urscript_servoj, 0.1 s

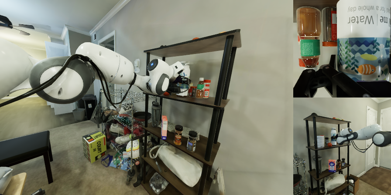R joints -4 54 3 -51 0 180 -1, 977 -34 97, 96 -2 -28, 2 100 -1, 81. Camera 289 -379 124, 67 71 -20, 73 -68 5
servoj([-0.0650, 0.9414, 0.0567, -0.8887, -0.0028, 3.1388, -0.0230])
rq_move(20)

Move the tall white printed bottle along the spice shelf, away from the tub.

servoj([-0.0553, 0.9699, 0.0447, -0.8412, -0.0021, 3.1204, -0.0148])
rq_move(19)
